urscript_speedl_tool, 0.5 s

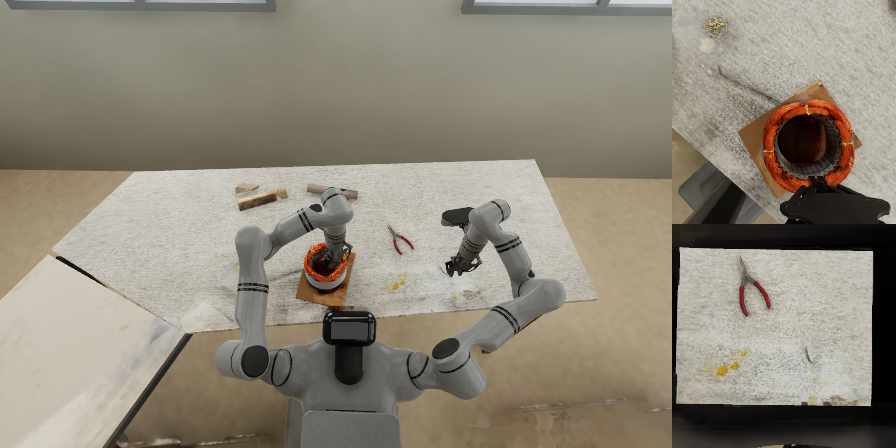R 375 1076 507, 0 100 0, 99 0 16, 22. L -3 1063 528, 0 100 -1, 69 1 72, 3. Camera 1196, 0 84 54, 100 0 0

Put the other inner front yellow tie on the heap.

speedl(in_tool([0.000, 0.000, 0.000, 0.00, 0.00, 0.00]), a=5) # right
rq_move(174) # right
speedl(in_tool([-0.025, -0.038, -0.034, 0.00, 0.00, 0.00]), a=5) # left
rq_move(255) # left
